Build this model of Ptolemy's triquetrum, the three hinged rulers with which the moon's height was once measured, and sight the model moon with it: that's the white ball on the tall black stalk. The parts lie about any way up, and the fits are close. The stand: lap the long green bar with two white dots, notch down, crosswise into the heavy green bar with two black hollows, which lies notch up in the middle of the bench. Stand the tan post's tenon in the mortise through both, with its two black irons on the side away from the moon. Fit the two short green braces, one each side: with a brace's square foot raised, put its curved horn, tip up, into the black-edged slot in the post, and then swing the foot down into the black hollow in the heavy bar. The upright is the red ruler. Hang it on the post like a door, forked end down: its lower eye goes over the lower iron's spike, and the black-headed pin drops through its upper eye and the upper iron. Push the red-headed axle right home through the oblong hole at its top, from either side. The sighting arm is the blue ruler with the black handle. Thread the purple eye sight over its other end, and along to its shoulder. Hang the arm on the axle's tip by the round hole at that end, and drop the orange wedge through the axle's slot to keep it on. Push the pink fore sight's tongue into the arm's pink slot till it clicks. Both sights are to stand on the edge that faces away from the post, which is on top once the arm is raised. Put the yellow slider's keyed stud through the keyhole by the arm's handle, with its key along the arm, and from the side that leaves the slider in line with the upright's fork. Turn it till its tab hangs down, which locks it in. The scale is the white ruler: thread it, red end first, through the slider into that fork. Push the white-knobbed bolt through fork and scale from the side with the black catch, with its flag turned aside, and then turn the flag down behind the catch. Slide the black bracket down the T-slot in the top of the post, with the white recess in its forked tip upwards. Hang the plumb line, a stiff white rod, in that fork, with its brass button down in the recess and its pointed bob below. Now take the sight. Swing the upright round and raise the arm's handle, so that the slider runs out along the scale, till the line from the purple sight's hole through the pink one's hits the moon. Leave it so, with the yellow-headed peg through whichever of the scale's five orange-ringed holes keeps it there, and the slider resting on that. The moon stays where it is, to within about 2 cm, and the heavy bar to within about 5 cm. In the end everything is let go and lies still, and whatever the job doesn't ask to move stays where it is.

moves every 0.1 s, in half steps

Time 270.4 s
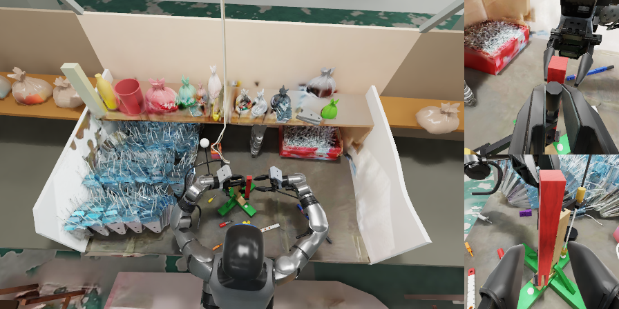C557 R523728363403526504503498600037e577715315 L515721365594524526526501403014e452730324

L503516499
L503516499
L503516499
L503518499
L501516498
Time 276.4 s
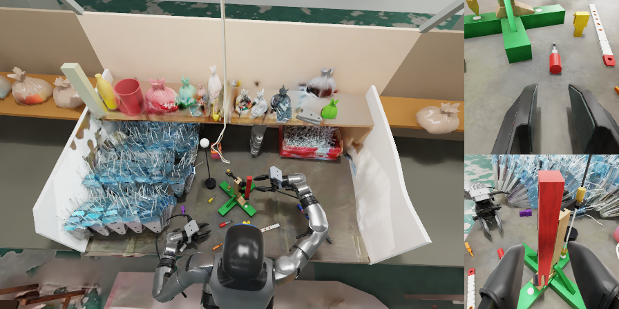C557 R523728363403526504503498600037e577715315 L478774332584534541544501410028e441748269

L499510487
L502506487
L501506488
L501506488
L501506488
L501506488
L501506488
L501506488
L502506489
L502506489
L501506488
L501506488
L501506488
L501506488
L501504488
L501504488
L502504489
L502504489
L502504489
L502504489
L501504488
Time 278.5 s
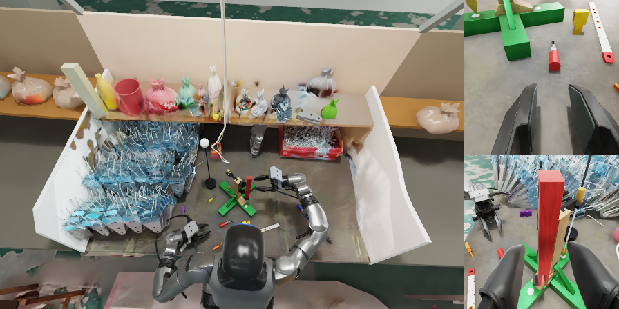C557 R523728363403526504503498600037e577715315 L477775331584535541544501410028e441748268

L501504491
L502502494
L501502496
L501500496
L512506501
L523510505
L540520512
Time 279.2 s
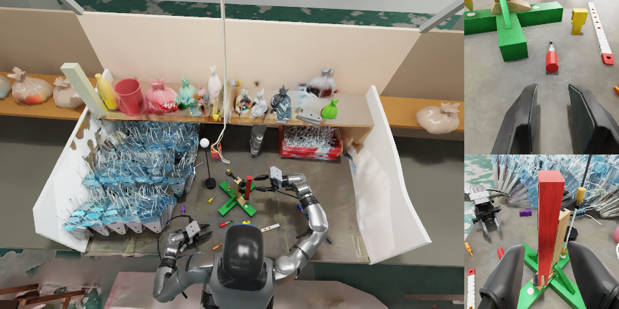C557 R523728363403526504503498600037e577715315 L480776332585534541543500410028e442749269

L554526516497502501500
L557528519
L555528515
L541522510
L528518504
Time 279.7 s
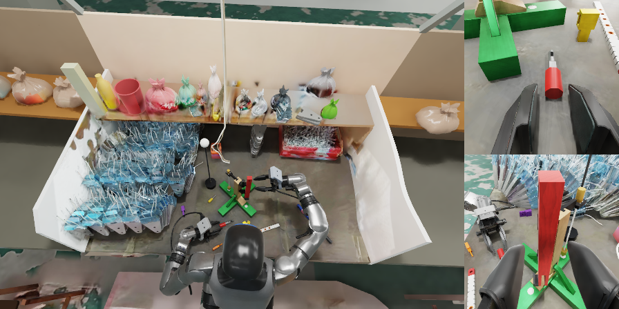C557 R523728363403526504503498600037e577715315 L490780336585534540543500410028e445754274

L514512500497500501472
L507508497497500501472
L502504497497500501485
L502504497497502501485
L502504497497502501485
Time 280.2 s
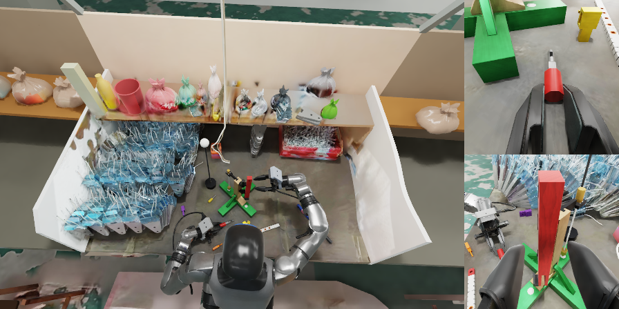C557 R523728363403526504503498600037e577715315 L491781336585535540543499410016e445755275

L502504497
L501504496
L501504496
L501504496
L501504496
L501504496
L501504496
L501504496
L499504497
hold
L501504498
L499504497
L499504497
hold
L499504497
L499504497
hold
R507504500500498500509 L500492500
R514508500500496500509 L499482502
R517520504498496499500 L500460500
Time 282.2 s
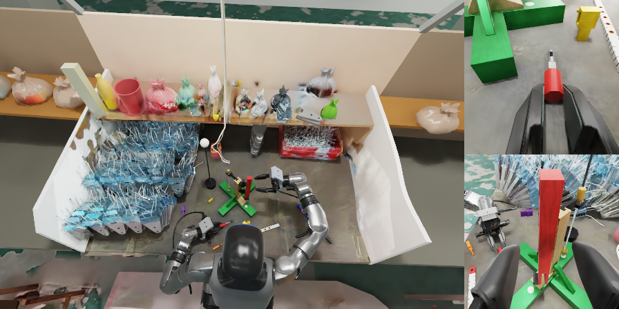C557 R524729363403525502502497600045e577715316 L491781336585537538542498409016e444754276

R514530504497494498500 L502438501
R509524504497496498500 L508406510506498494490
R508518503499496497500 L509390518506498492490
R507512500 L512370525507496490490
R504510501 L516360530507494490490
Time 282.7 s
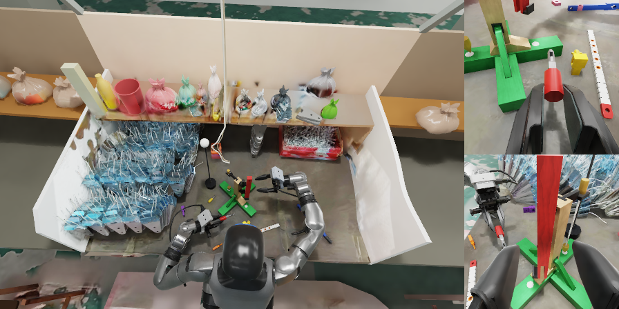C557 R525731363403525499498498600046e575717317 L492761339585535540544498410016e439749280

R504508501 L516360527507494490490
R504508501 L515366524504494491490
R503508499 L511382517504492491490
R501508498 L507394512503492492490
R501508498 L504410508503492492490
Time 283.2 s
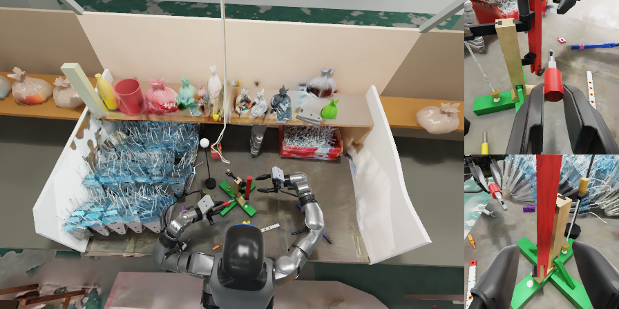C557 R526731363403525499498498600046e575717318 L496736344584530545548500412016e437743296

R501508498 L502416508503492492490
R503508499 L498430506501494491490
R503508499 L498436506504494491490
R503508499 L498452506504496491490
R503508499 L499460504506496492490
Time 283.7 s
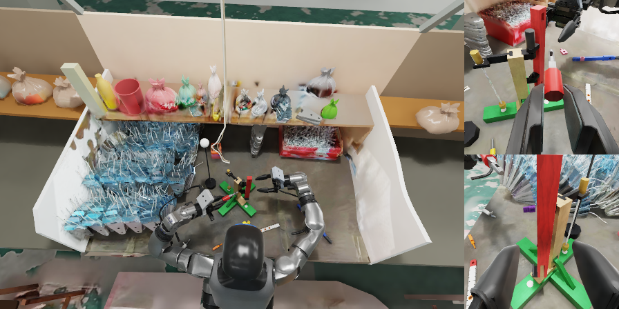C557 R526731363403525499498498600046e575717318 L496724345583529549551499414016e435734302

R503508499 L498470506504498493490
R503508499 L499476504504498493490
R503508499 L498480506504498493490
R503508499 L499480504504498493490
R503508499 L498482503504498493490
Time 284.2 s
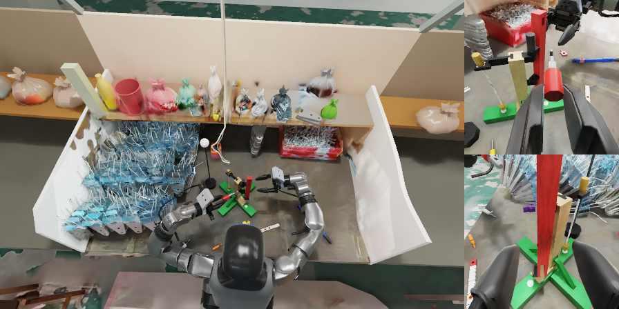C557 R526732363403526499498498600046e575717318 L496723345583528549551499414016e435732302

R501506498 L498482503506498494490
L497482505506498494490
L498482506506498494490
L498482506506498494490
L498482506506498494490
L498482506506498494490
L498482506506498494490
L498482506506498494490
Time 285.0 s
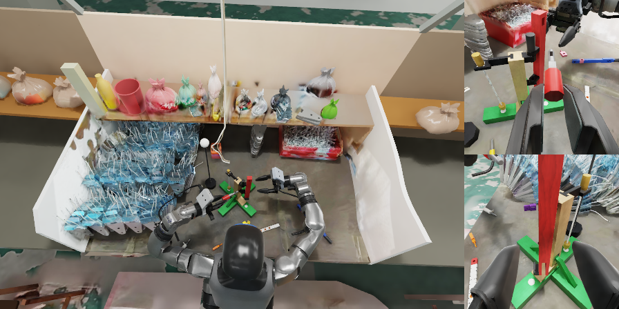C557 R526732363403526498498498600046e575718317 L496722345583528549551499414016e435733302

L498482506506498494490
L497484505505498496490
L498490503
L499494502
L499496502
hold
L499496502
L499496502
L499496502
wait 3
R494502501
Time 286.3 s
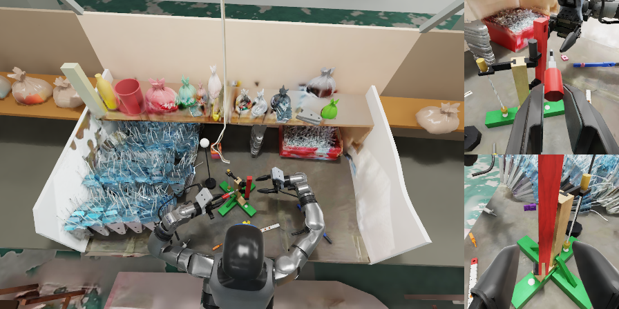C557 R526732363403526498498498600046e575718317 L496721345583525550552499414016e435733302

R484504502
R468510501497502501500
R455514499
R453512498
R458510498
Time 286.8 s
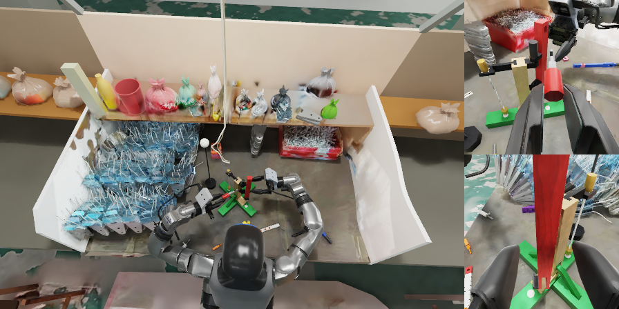C557 R519735363403526499499500600046e574718318 L496720345583525550552500414016e435733302

R469506499
R477504499
R488502499499500502460
R494498498499500502460
R496498499501498503469
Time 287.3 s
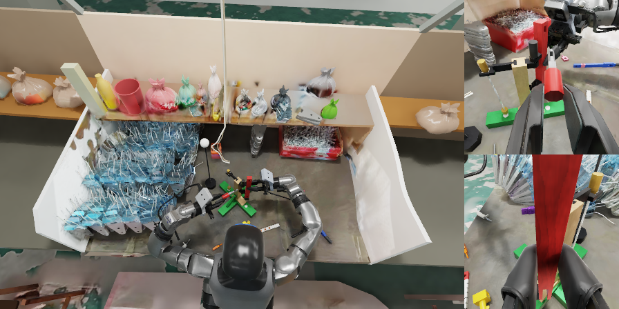C557 R516736363404526500500500600016e573719319 L496720345583525550552500414016e435732302

R496496499502498501485
R496496499502498501485
R497496498502498501485
R496496499
R496496499
R496496499
R497496498
R497496498
R496496499
R496496499
R496496499
R497496498
R496496499
R496496499
R496496499
R496496499
R496496499
R497496498
R497496498
R496496499
R496496499
R497496501
R496496499
R496496499
R497496498
R496496499
R496496499
R496496499
R498496499500502500490
R498498499500506500490
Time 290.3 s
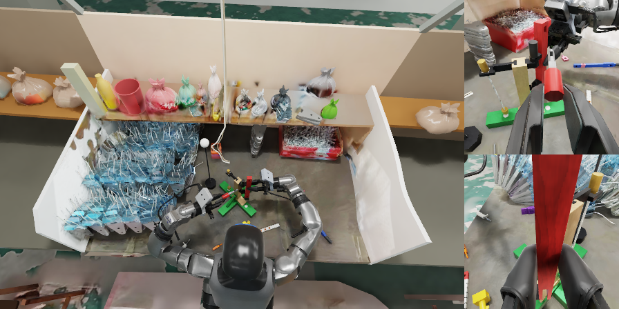C557 R516736363404527500500500600016e574719318 L496720345583525550552500415016e435732302

R498498499500516500490
R499498497499524502490
R496498495499532502490
R494498494499536502490
R494498494499540502490
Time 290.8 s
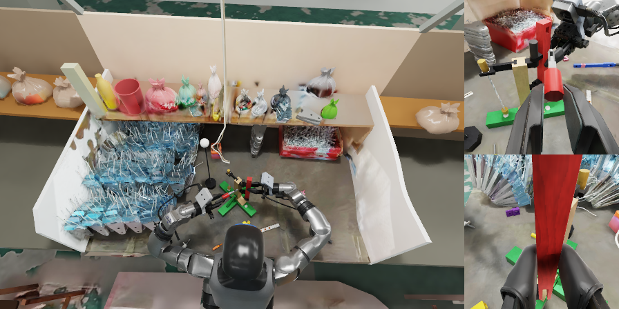C557 R516736363406527521522499598016e580717312 L496720345583525550552500415016e435732302

R494498494498542503490
R494498494499542502490
R494498494499542502490
R494498494499542502490
R496498495499542502490
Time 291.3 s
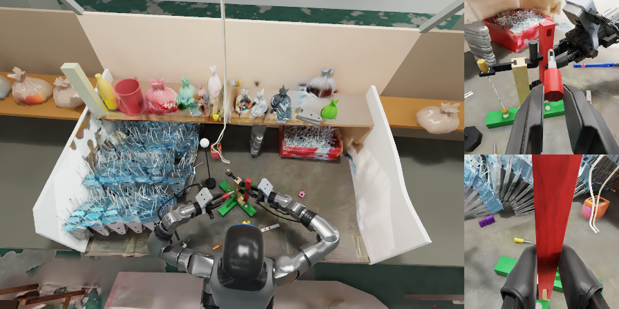C557 R515736362416527548549499587016e585715307 L496720345583525550552500415016e435732302

R496498495499544502490e503514495
R496498495499544502490e501518503
R497498498500540500490
R495498497500536500490
R497498498499532502490
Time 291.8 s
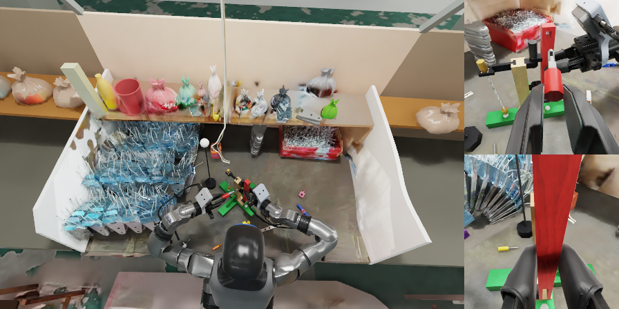C557 R515736361437527573576500565016e584717308 L496720345583525550552500415016e435732302

R498498496501528503490
R499500497502522501490
R498498499502518501490
R498500499500512500490
R500500500499508502490
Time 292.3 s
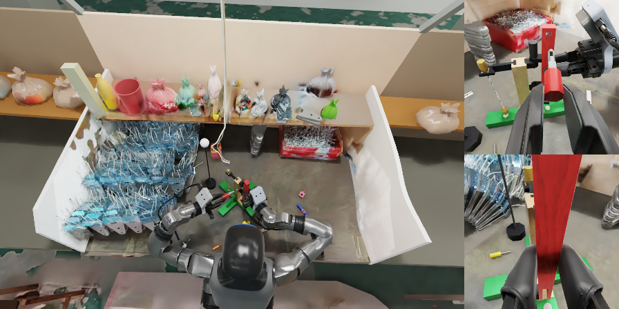C557 R514736361449526582585500553016e582719311 L496720345583525550552500415016e435732302

hold
hold
hold
hold
L497498501
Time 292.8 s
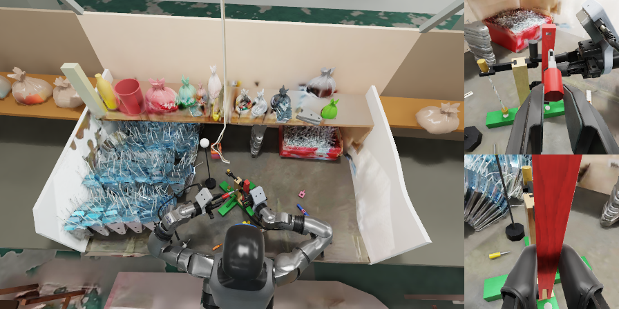C557 R514736361450526582585500552016e581719311 L496720345583525550552500414016e435732303

L496498502
L507496507
L520496513
L528500516
L531506515494502498490
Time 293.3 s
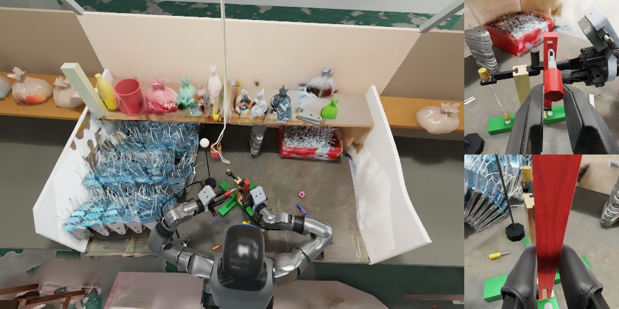C557 R514736361450526582585500552016e581719311 L499719348583524551552501415016e435730305

L522508510
L516506508
L508506503
L504502501
hold
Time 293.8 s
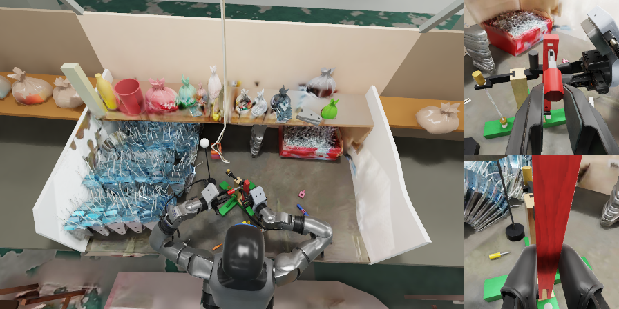C557 R514736361450526582585500552016e581719311 L501720349583525550552500414016e436729307

hold
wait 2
L506500502
L509500504501502498490
L511500505
L508500506
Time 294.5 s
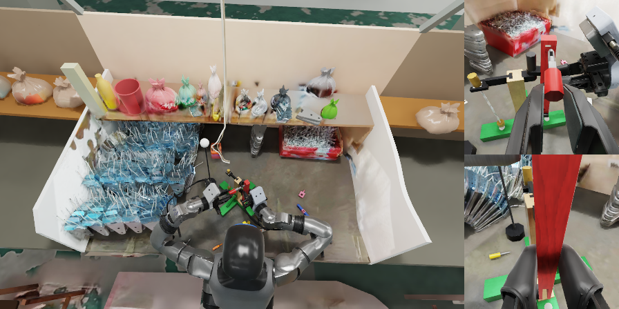C557 R514736361450526582585500552016e581719311 L502720350584525549551499414016e437729308

L506500506
L506500506
L506500506
L506500506
L510500507
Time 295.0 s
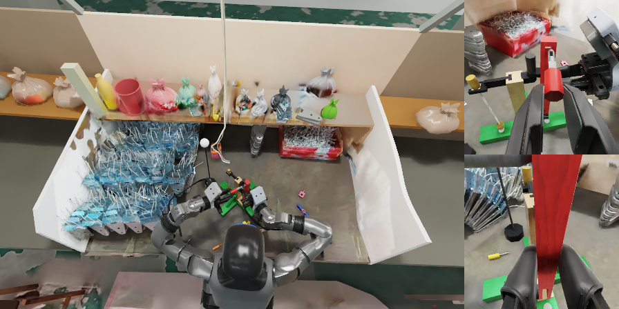C557 R515736361450526583586501551016e581719311 L504720350584525549551499414016e438729309

L513500509
R497500498 L500500500
R493500496 L500500500
R493500493
R496500495
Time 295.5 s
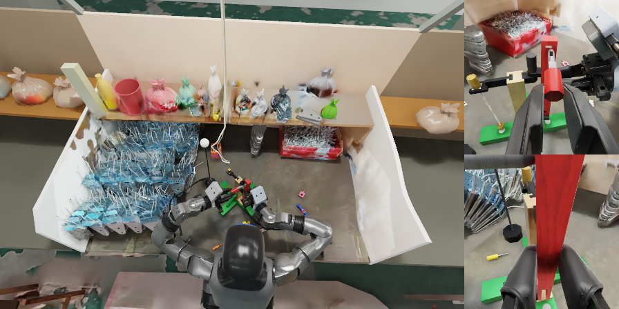C557 R515736362451526583586501551016e581719311 L504720351583525549551499414016e438729310

R495500497
R495500497
R496500495 L499498497
R494500494 L497498498
R493500496 L496494499501500503490
R495500497 L493492503499502504490
R497500498 L495494504
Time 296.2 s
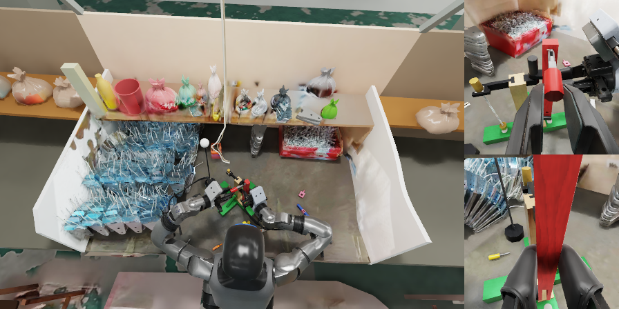C557 R515736361450526583586501552016e581719311 L504719351583526549551500414016e438728310

L496500502
hold
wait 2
L501502503501498498490
L502504504501496498490
L507504507
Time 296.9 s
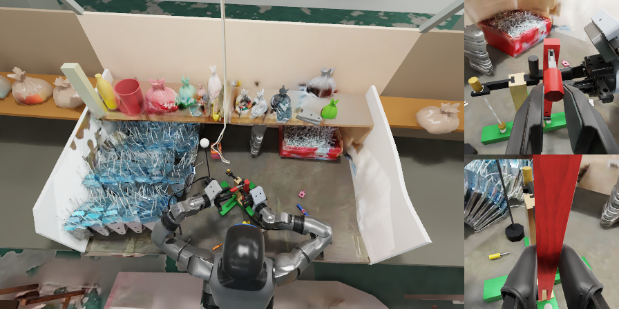C557 R514736361450526582585500552016e581719311 L504719352583526549551499414016e438728310

L512502508
L512502508
L512502508
L513502509
L512500508
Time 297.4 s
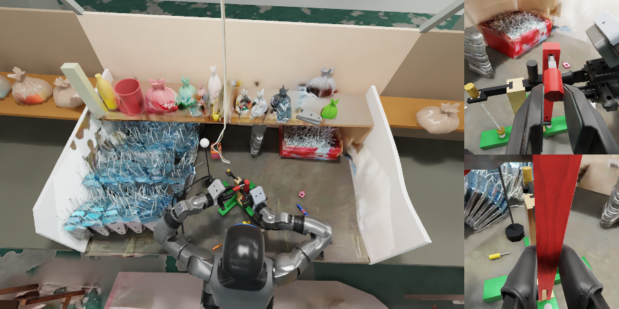C557 R514736361450526582585500552016e581719311 L506720353583526549551500414016e439728313

L510502507
L510502507
L508500506
L507500504
L507500504e511510512
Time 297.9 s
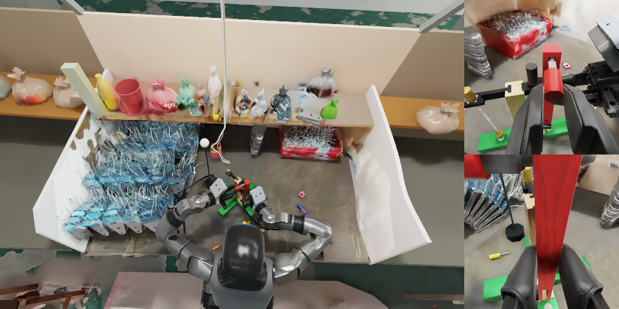C557 R514736361450526582585500552016e581719311 L508720354583526549551499414016e441728314

L509498504e513512513
L507498504
L504498505
L508500506
L513500506
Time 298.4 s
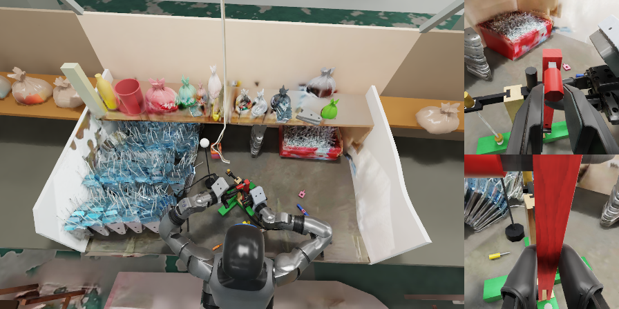C557 R514736361450526582585500552016e581719311 L510720355583526549551499414016e443729317

L513500506
L513500506
L514500507
L513498509
L510498507
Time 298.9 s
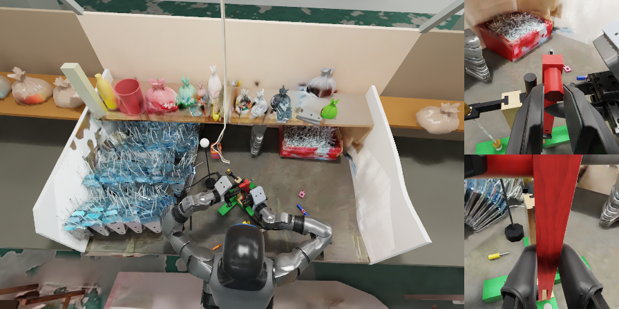C557 R515736361450526583586500551016e581719311 L512720357583526549551499414016e445730319

L508500506
L506500502e512510508
R495500497 L500500500
R496500495 L500500500
R496500495
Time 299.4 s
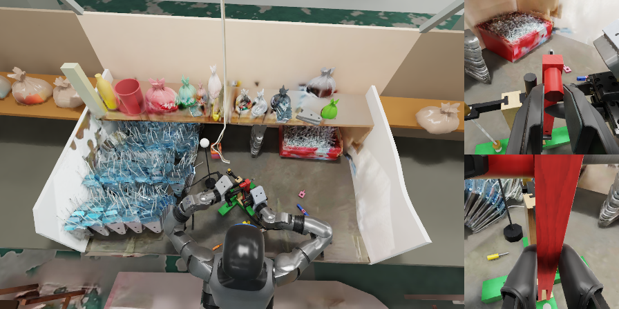C557 R515736362451526583586501551016e581719311 L513720357583526549551499414016e446730320

R495500497
R497500498
R497500498501498498522 L502500501500500500522
R495500497501498498522 L502500501500500500522
R498500499501500498516 L501500498500500500517
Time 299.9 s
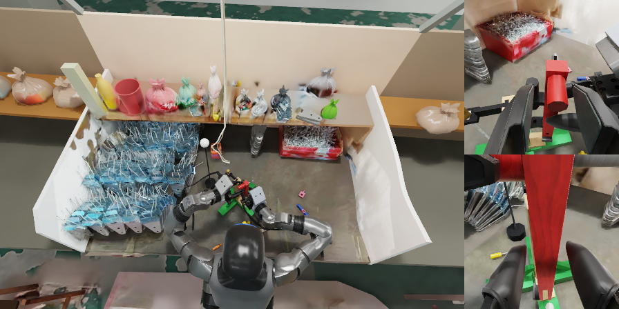C557 R514736361449526582585501553035e581719311 L513720357583526549551499414034e447730320

hold
R505500503
R505500503
R503500502
R511496495 L492496494
R517492485 L482494491
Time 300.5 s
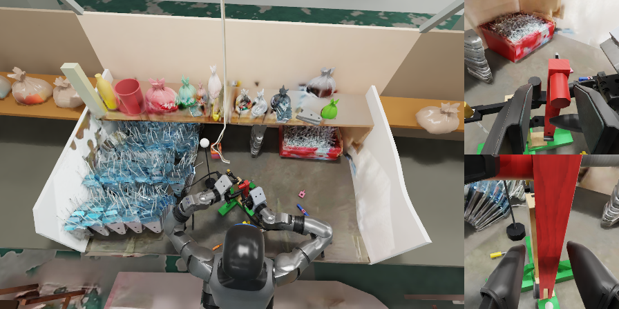C557 R515736360449526582585500553036e582719310 L512720358582526551553499415037e446730319

R525486469 L465488477
R528484454499502502500 L454484467
R531494463 L447490467500500500500
R532506478 L446498474503496499500
R536522500494496501500 L438518485502486501500
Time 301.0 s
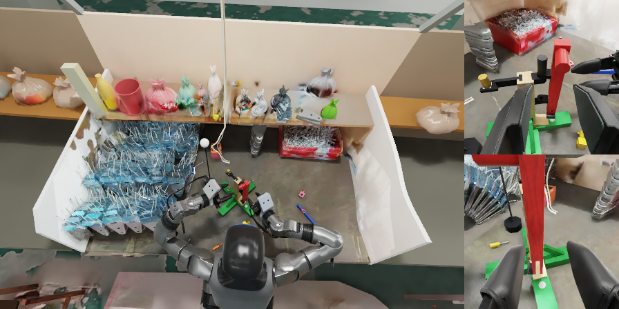C557 R522735353450527582586500552036e587715301 L500720353581527552555498416037e439731310

R538528511494494501500 L432532494502478501500
R549540516493494500500 L430552504501468503500
R559552515493496500500 L430562509498460503500
R574558508491496499500 L426578511494452506500
R583558502492496497500 L420588509493446507500
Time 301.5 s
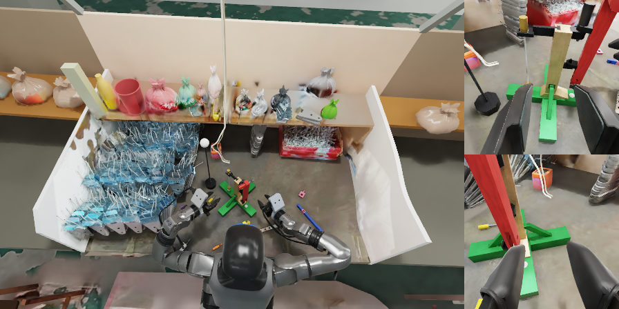C557 R532744355447532578583503555036e591714292 L487733352567531568573493432037e437742298

R600560490489494495500 L412598502490440508500
R609562481489492495500 L405602495489436509500
R624562469486494493500 L401602483489436509500
R632560460486494493500 L400598474491436511500
R640554448485496490500 L409582464492440512500
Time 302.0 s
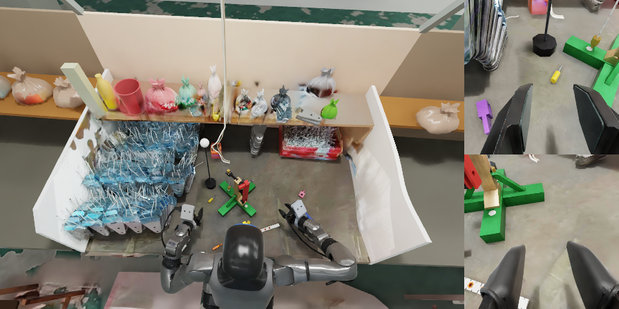C557 R559758349443542571579506560036e591709282 L463760349521543588598490481037e446755274

R641550440484496487500 L423570456493446514500
R643542432484500485500 L442552454494454513500e535492425
R645538426483502482500 L452542456495460511500e529486438
R645530418484506480500 L468530465496470507500
R644528413484508477500 L475524469497476505500
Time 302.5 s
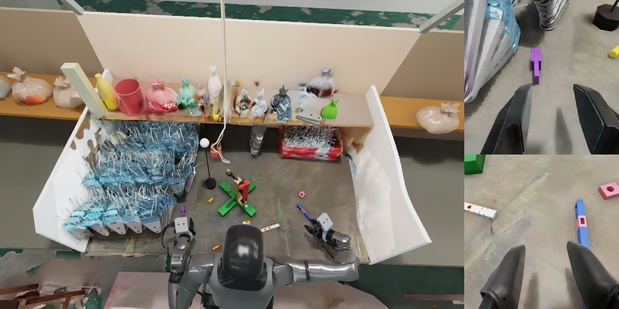C557 R587767334445556562577505563036e591710280 L450771340488548587599496515037e455755260

R633522411484510477500 L485516476497486505500
R627516414485512476500 L492512480497490505500
R611510422488512478500 L501506488
R598504428488512478500 L504504491e488484490
R580498440492510480500 L507502493e482482491
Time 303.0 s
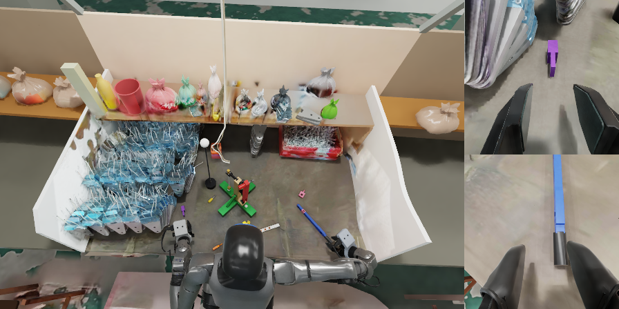C557 R606772318454567558580504559036e592716280 L447772338480548586597500522037e456754257

R566490458495508482500 L511504495
R548482486502506487500 L511504495
R537480495503504488500 L509504494
R525488490499504490500 L509502494
R519492489497504493500 L509502494
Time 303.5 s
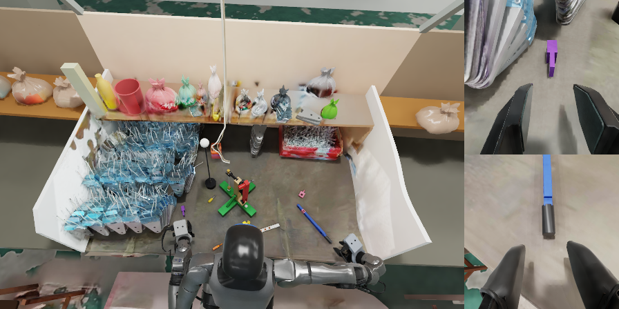C557 R613771313459570558582500558036e593720277 L447772338480548586597500522037e455753257

R518494491497504493500 L509504494
R518494491496504492500 L507504493
R517496489497504493500 L509502494e492490494
R515496488494504494500 L507504493
R515496488496504492500 L509504494
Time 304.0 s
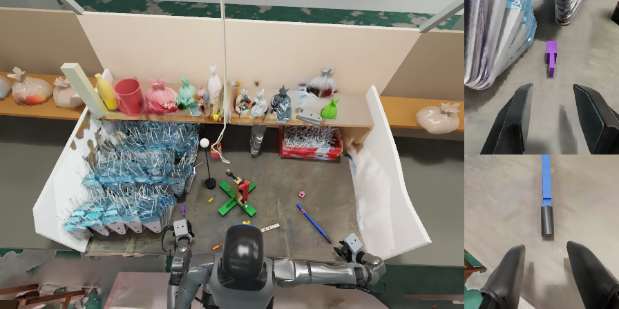C557 R613771313459570558582500558036e593720277 L447772338481547586598500522037e454752257

R515496488496504492500 L509504494
R516496487496504492500 L509504494
R516496487494504494500 L509504494
R518496488494504494500 L509504494
R518496488496504492500 L509504494
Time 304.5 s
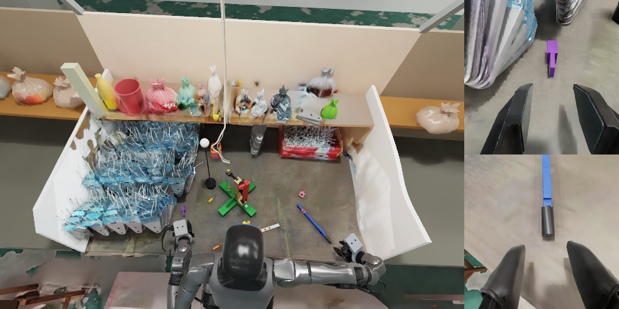C557 R613771313459570558582500557036e593719277 L447772338480548586597500523037e454752257

R518496488496504492500 L509504494
R515496488496504492500 L509504494
R515496488494504494500 L509504494
R515496488494502494500 L508502496
R516498487494502494500 L508500496
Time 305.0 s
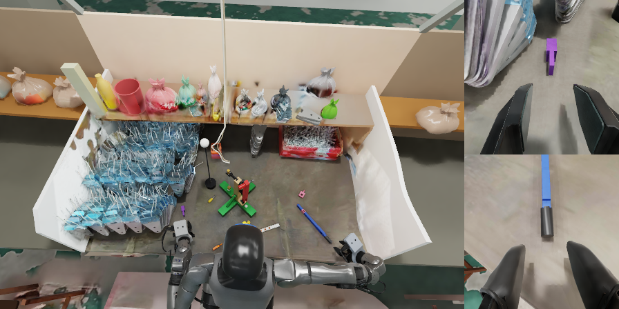C557 R613771313459570558582500557036e593719277 L448773337481548585597500522037e454752256

R516498487496504492500 L506500494
R516498487496504492500 L506500494
R515496488494504494500 L505500496
R517496489496504492500 L507500497
R518496488496504492500 L505500496
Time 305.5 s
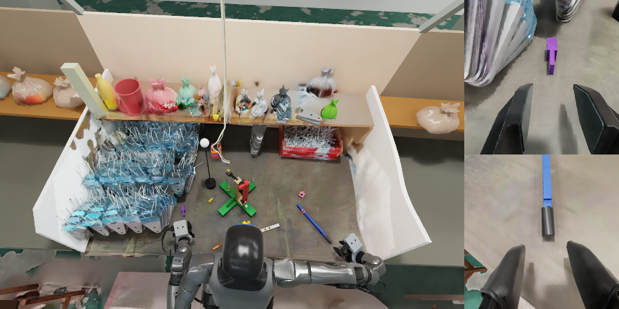C557 R613771313459570558582501557036e593719277 L447773337481548585597500522037e454752256

R516496487496502492500 L505500496
R516496487494502494500 L507500497
R518496488494504494500 L505500496
R517498489494504494500 L505500496
R515498488496504492500 L507500497
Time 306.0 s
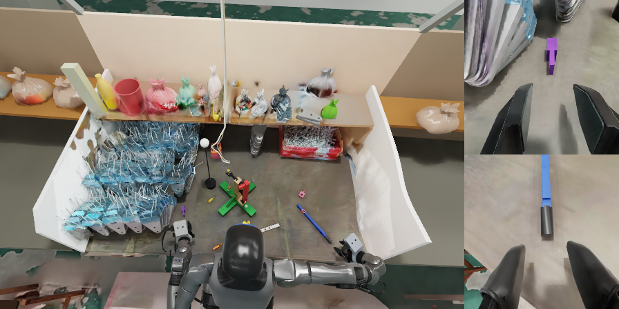C557 R613771313459570558582500557036e593720277 L447773337481548585597500522037e454752256

R515498488496504492500 L505500496
R514498486494504494500 L507500497
R516496487494504494500 L507500497
R516496487496504492500 L505500496
R515504491494504491500 L504506508
R512510496494504491500 L502512518
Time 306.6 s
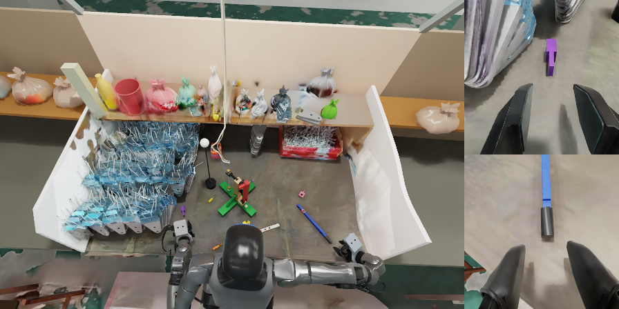C557 R613771313459570559582500557036e593719277 L448773338481548586598500522037e454752257

R511526502492504490500 L497526534496504499500
R507538504491506489500 L493536543496504499500
R504540508491506489500 L491540547
R501538506491504492500 L491540542
R503528499492504494500 L493530529
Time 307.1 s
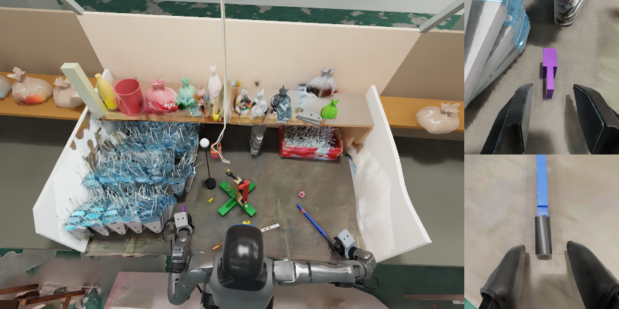C557 R611778319462571559582498557036e593721279 L446779349483549586598498521037e452757267

R506522494492504494500 L495520518
R512512489492504494464 L497510508498502503463
R514506486494504494464 L501504503499502502463
R515502484494504494479 L503500499499502502478
R517502485494506494486 L503498499501502503494
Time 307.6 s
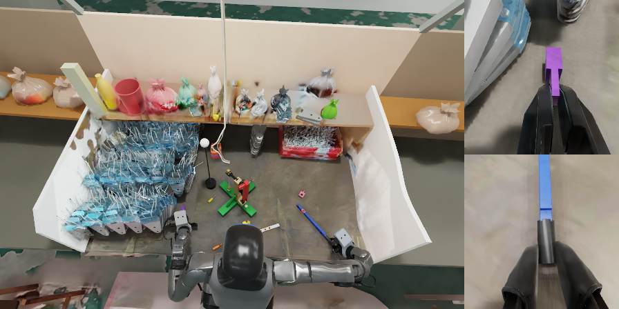C557 R610780320461572558582498557015e593722280 L445781350482550585598499521006e452758270

R518502483494506494486 L503498499501502503494
R518500483493504493486 L503498499501502503494
R518500483493504493490
R517502482492504494490
R517502482493504496490
